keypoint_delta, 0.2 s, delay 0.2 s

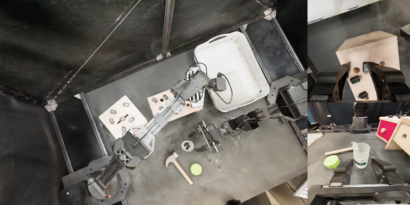R 160 1021 -21, -88 25 -40, -42 0 91, 46. L 149 912 200, 0 100 1, 9 1 -100, 31. Camera 1058, 0 99 17, 100 0 0

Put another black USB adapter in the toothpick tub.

R502501500481504543519503461 L495480495508502503506499512
